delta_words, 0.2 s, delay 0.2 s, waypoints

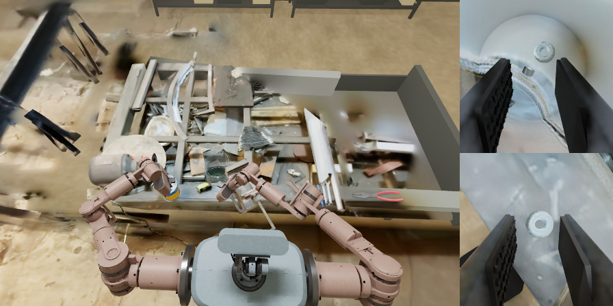R -61 1299 563, -31 93 21, 57 1 82, 28. L -345 1266 571, 14 99 5, 31 1 -95, 27. Camera 1318, -1 84 54, 100 1 0

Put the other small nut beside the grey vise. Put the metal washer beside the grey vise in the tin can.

R right 5 up 15 tipaway 0 close 1 L up 15 tipaway 0 close 1
